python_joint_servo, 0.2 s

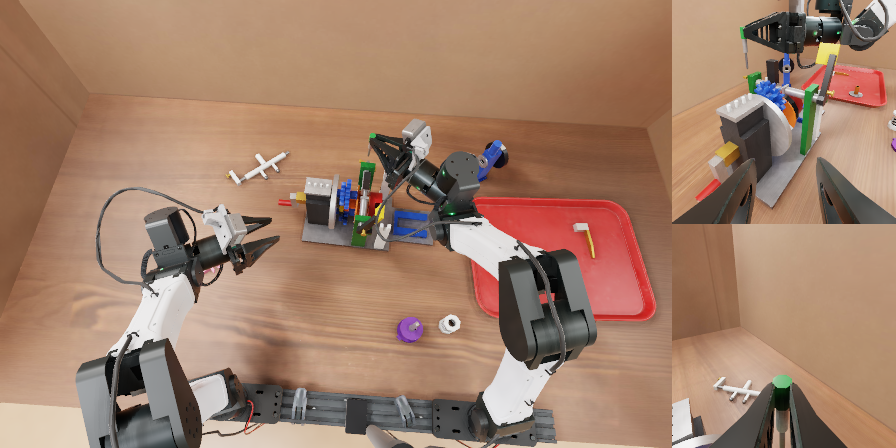R joints 16 116 66 51 -37 2, 498 -1 234, 60 80 3, 80 -60 -1, 11. L joints 20 81 34 3 78 43, 309 195 182, 50 -86 -13, -86 -50 2, 40. Camera 36 57 868, 40 1 -92, 7 -100 2
right.servo_j([0.287, 2.016, 1.161, 0.893, -0.648, 0.026])
right.gripper.move(0.011)
left.servo_j([0.356, 1.411, 0.596, 0.049, 1.357, 0.744])
left.gripper.move(0.040)

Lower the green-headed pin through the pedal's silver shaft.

right.servo_j([0.288, 2.015, 1.129, 0.883, -0.647, 0.021])
right.gripper.move(0.000)
left.gripper.move(0.041)
